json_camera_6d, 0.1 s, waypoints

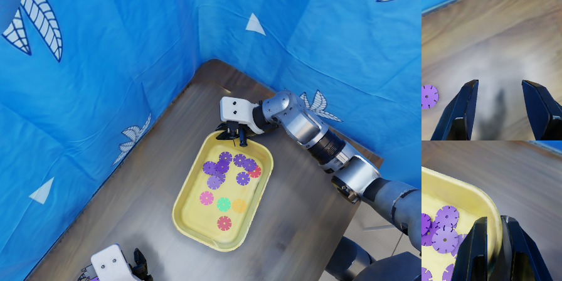R 22 -16 737, -74 29 61, -1 -91 42, 11. L -167 235 651, -26 -29 92, 90 -43 12, 41. Camera 755, 0 -31 -95
{"right": {"position": [0.022, -0.016, 0.737], "rotation": [-0.669, -0.303, -0.678, -0.010, -0.909, 0.416], "gripper": 0.011}, "left": {"position": [-0.167, 0.235, 0.651], "rotation": [-0.360, -0.856, -0.371, 0.896, -0.428, 0.118], "gripper": 0.041}}

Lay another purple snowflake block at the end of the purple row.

{"right": {"position": [0.023, -0.013, 0.739], "rotation": [-0.679, -0.311, -0.665, -0.006, -0.903, 0.429], "gripper": 0.000}, "left": {"position": [-0.076, 0.147, 0.645], "rotation": [-0.009, -0.917, -0.399, 1.000, -0.009, -0.002], "gripper": 0.041}}
